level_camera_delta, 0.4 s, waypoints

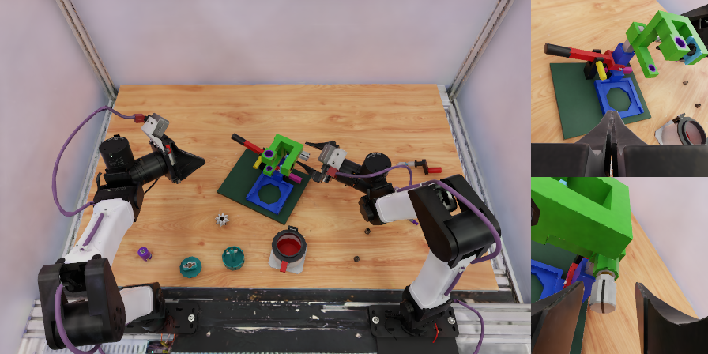R 86 789 545, -88 -4 48, 43 -52 74, 50. L -171 739 498, 78 17 60, 61 -41 -68, 0. Camera 954, -2 86 52, 100 2 0

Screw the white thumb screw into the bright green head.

R498507501500501500501 L501501500500500501500
